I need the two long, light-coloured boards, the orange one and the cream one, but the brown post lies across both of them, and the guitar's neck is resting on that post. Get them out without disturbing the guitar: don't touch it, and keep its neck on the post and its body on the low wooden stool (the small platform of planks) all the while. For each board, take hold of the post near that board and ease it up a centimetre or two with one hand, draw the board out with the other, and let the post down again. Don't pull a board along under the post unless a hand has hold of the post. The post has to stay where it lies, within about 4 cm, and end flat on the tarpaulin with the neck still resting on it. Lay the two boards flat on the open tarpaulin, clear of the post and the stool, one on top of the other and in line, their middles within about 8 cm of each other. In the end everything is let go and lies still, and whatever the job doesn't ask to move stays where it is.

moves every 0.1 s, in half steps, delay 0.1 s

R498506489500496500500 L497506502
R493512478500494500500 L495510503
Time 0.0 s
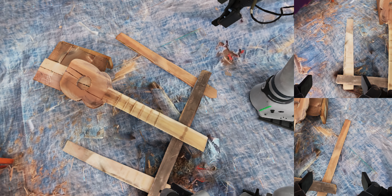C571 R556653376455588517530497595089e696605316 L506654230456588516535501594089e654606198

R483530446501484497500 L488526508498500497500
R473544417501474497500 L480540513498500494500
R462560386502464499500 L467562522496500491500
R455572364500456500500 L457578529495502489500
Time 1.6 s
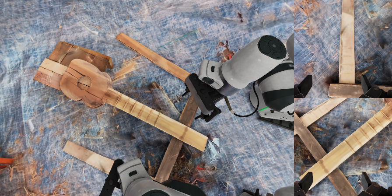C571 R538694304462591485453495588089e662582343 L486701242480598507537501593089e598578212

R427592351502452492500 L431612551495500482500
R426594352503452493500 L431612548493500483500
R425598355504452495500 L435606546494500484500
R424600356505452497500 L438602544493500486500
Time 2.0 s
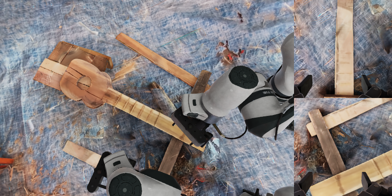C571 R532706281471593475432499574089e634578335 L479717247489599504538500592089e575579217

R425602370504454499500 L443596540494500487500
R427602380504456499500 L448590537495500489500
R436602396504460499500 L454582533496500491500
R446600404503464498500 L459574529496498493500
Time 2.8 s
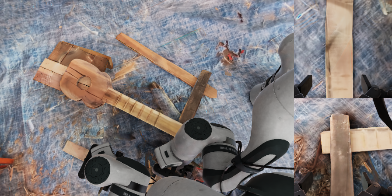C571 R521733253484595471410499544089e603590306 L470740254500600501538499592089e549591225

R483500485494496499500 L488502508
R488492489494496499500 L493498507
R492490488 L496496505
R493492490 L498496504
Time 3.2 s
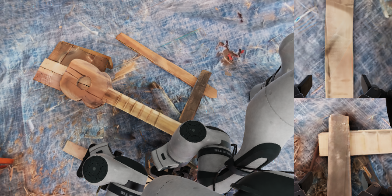C571 R519735252485594471409499542089e600592304 L468741254500600501539499592089e547593225

R493494493 L498498504
R495496496
hold
hold
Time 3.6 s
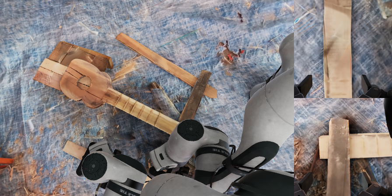C571 R518734251486594469409500541089e600592305 L468740255500600500539499592089e547593225

L499502496
hold
hold
hold
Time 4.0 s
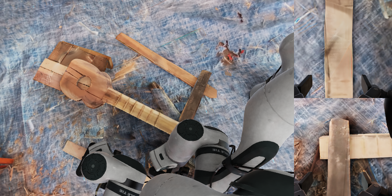C571 R519734251486594469409500541089e600592305 L468740255501600500538500592089e547593226

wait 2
R501524502 L498518501
R500542500 L496536501
R498544501 L496538501
R491546501 L492542503
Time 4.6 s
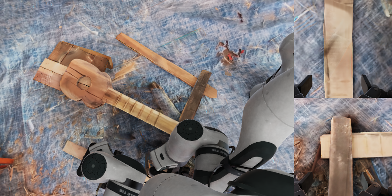C571 R520737251487594468409502541089e599593304 L469742254502600500539500592089e546594226

R488542501 L491540504
R487530499 L489530505
R487524499 L491524504
R486518500 L489518502
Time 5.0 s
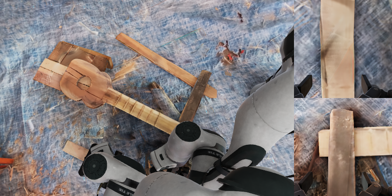C571 R520743251488594468409503541089e595596303 L469748254503600499539500592089e543596227

R486512500 L489512502502498506500
R487508502 L491508504502498506500
R488504501502500506488 L492506503502500506488
R488502501502500506488 L493504504501500504488
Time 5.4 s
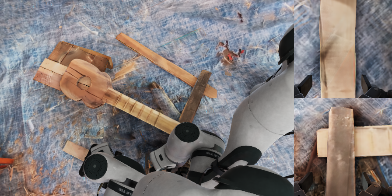C571 R520745251488594468409503541088e593597302 L468749254502600499538500592087e541597227

R488500501502500506491 L495502503502500503492
R489500502 L494502502
R491500501 L494502502
R496502501
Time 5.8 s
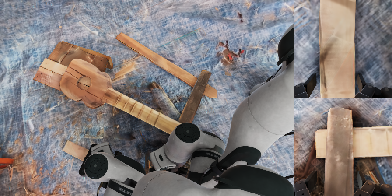C571 R519745251487594468409501541077e593597302 L468750255501600499539500592077e541598228

hold
hold
hold
hold
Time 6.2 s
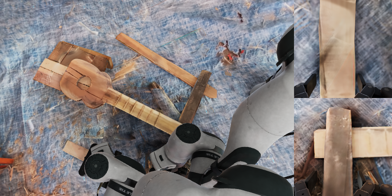C571 R519745251486594469409500541077e593598302 L467750255500600500539500592077e541598228

R500498500500500500460 L502500499500500500460
R500498500499500498460 L502500499500500500460
R500498500499500498460 L503500501500500500460
R501498502499500498460 L502500499500500500460
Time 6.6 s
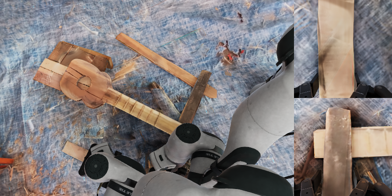C571 R518745251486594469409500541059e593598302 L467750255500600500539500592063e541598228

R503500501499500498460 L503500501500500500460
R503500501499500498460 L503500501500500500460
R503500501500500500460 L503500501500500500460
hold
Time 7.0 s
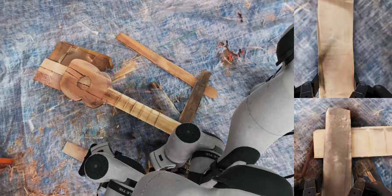C571 R518745251486594469409500541055e593598302 L467750255500600500539500592062e541598228

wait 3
R503494501
R503490501497500499490
R502484499 L502496499
R502478499496500501490 L502494499
R502478499 L502494499
R502476499 L502490499
R502474499497500502490 L502488499
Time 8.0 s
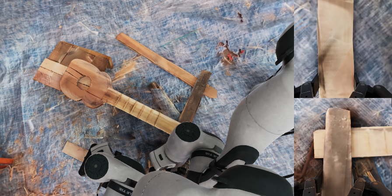C571 R518745251486594468409500541055e592598303 L467750255500600500539500592062e541598228

R503476501 L502488499
R504476499 L502488499
R504476499 L502488499
R504478499 L503488501
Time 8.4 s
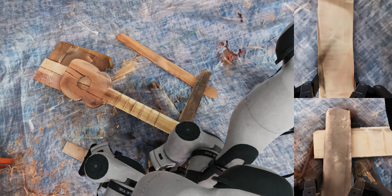C571 R518744251485593467409500541055e592597303 L467750255500600500539500592062e541598228

R504478499 L503488501
R504480499 L502488499
R504484502 L502490499
R504490502 L503494501
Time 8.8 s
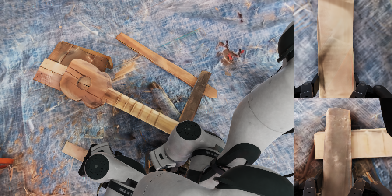C571 R518742250485593466409500541055e593596304 L467749255500600500539500592062e542597227

R504498502
R502502503
R501506502
R499506503
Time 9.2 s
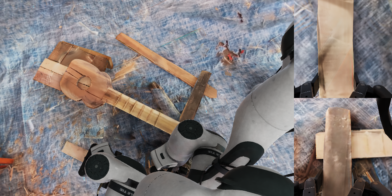C571 R519741250484593466409500541055e594595305 L467748255500600500539500592062e542597227

R499506503
R498506501
R498504501
R498504501
R497504499
R499504498
R499504498 L483500507
R499504498 L470500513
R499504498 L442500524
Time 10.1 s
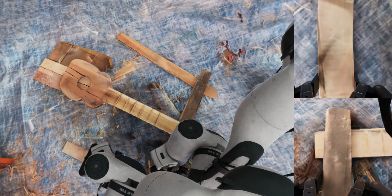C571 R519741251485593466409500541055e594595305 L467748255500600500539500592062e542597227

L421502533
L412510537
L402518541
L399522543
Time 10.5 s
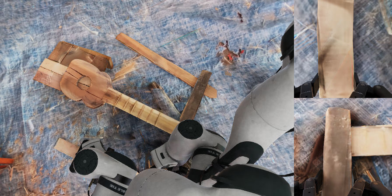C571 R519741251485593466409500541055e594595305 L459745258500600500539500592062e540599228

L396524545
R496502498 L392524548
R496504498 L396524545
R496506498 L405526542
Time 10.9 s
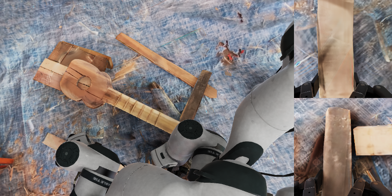C571 R519742251485593467409500541055e594596304 L446745263500600500539500592062e534606230

R496506498 L421526533
R496508498502500499490 L432528528
R496510498 L443528523
R497510499503500498490 L450526522
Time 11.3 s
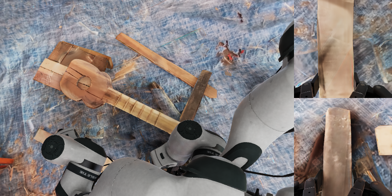C571 R519743251485593467409500541055e594596304 L436745268500600500539500592062e529613232

R496508498 L461526517
R497510499 L466528513
R497512499504500499490 L471530510
R499512498 L475530509
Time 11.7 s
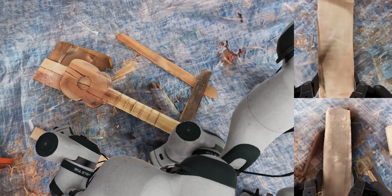C571 R519744251486594468409501541055e593597303 L432746270500600500539500592062e526617233

R499516498506500498490 L480526506
R499516498506500498490 L484522506
R498516497506500498490 L488520503
R498512497 L491518504
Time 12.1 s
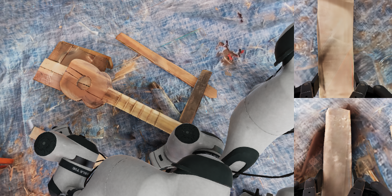C571 R519747251487594470409501541055e592598302 L430747270500600500539500592062e525619234

R498508497 L491518504
R498504497 L492516503
R498504497 L493512500
R498504497 L493506497
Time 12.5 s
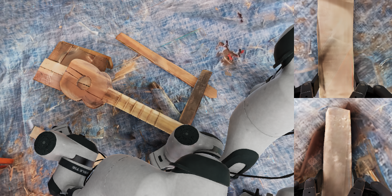C571 R519747251487595471409500541055e592599301 L430749271501600500539499592062e525620234

R498504497 L495502496
R498504497 L498500497
R498504497
R499504498
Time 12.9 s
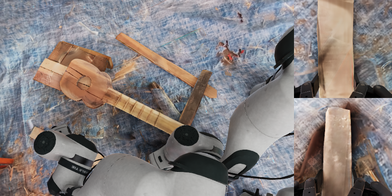C571 R519747251487595471409500541055e592599301 L429750271500600500539500592062e524621235

hold
hold
hold
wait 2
R499502498500500500534 L502498499500500500527
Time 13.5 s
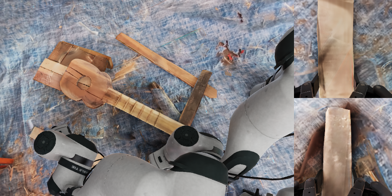C571 R519747251487595471409500541055e592599300 L429750271500600500539500592062e524621235

R500502500500500500534 L502498499500500500527
R500498500500500500534 L502494499500500500527
R502492499500500500526 L502492499500500500520
R503470505500500500516 L504470502501500502511
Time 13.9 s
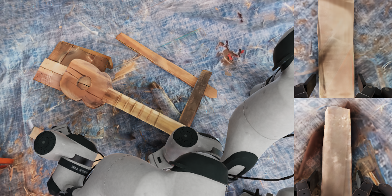C571 R518749251487595471409500541078e592600300 L429750271500600500538500592083e524621235

R506450508502500499507 L506450506
R510416515 L514408514501502502500
R518382519502502499500 L527374518500504500500
R532358541502502499500 L551348533502506499500
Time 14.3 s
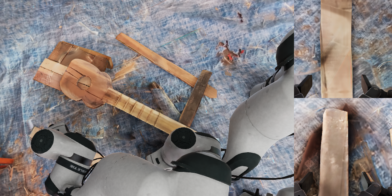C571 R516745251488596473409499541089e594598300 L427743272498600500539500592089e526618235

R550346560502502496500 L570334547502506499500
R572362594502502496500 L597350570502508499500
R588384617503502493500 L618372587502508499500
R600420635503502493500 L636414604500508500500
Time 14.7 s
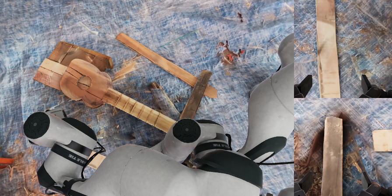C571 R517727257488596476409498541089e604589308 L433721281497600502542500591089e535606235

R607448643 L645448613500508500500
R607468643499500496500 L649476615500508500500
R605476644501500497500 L642492617498506501500
R603478643501498497500 L634498615499506503500
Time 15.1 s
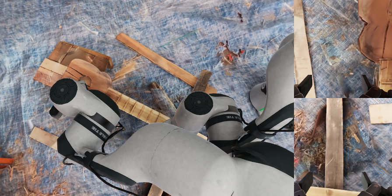C571 R526722277490597480409499542089e615581322 L452712301498600503545498589089e546598239

R599478641 L628498617499506506500
R599478638497496499500 L624496617500508507500
R597478635497496499500 L621494617501508509500
R598478632497494499500 L619494618501508509500
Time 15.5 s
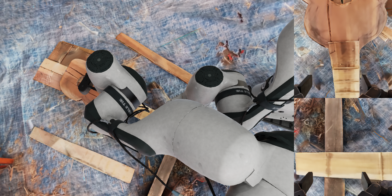C571 R536722299492598483410500544089e624578333 L473712322498600503547498588089e552596244

R596478630498494501500 L618494619501508509500
R596480626498494501500 L616496620501508509500
R595480624497494502500 L613498622501508509500
R593484621497494502500 L606514624500508507500
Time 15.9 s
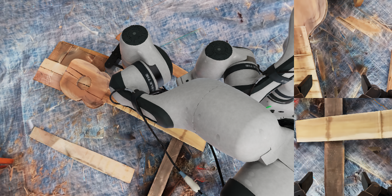C571 R546721320494599486410501544089e635578342 L492712341496600504550499586089e558596250

R590488620498494504500 L600528628502508506500
R586502611498494504500 L583552620502506506500
R582514602498494504500 L568570613502506506500
R575530587498494504500 L555588600502506506500
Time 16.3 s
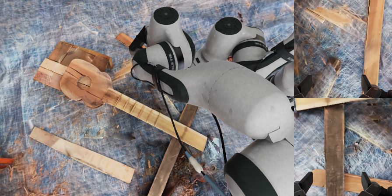C571 R556721341495599488410501544089e647579346 L510715358494600504553500585089e562599257

R567540578499494503500 L546600594503506505500
R557552568501494504500 L538606585503506505500
R548562562501494504500 L532608580504506507500
R538558547501494504500 L518588567504504507500
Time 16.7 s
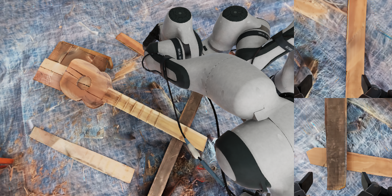C571 R564727355496599488410502544089e648579347 L521730369494600505555500583089e561607267

R530550535502494503500 L509568554504504507500
R519532514502494503500 L495538539503502505500
R511518498501494504500 L487516528502502506500
R504506488499494506500 L483502521502502506500
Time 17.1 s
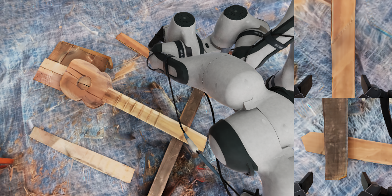C571 R569734362498599490410502544089e641578348 L525740375493600505556499583089e561615273

R502500484497494507500 L485498517502502506500
R499498484497494507500 L487498513
R499498484496494508500 L491500511
R501498483497496507500 L492502510
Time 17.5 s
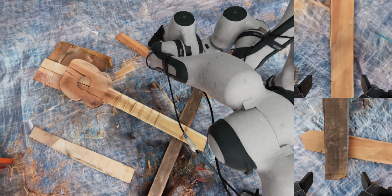C571 R569734363498600490410502543089e639578348 L524740376492599506557500582089e561616273

R503498483496498505500 L494502506
R502496484 L498502504
R499496488
R498496494
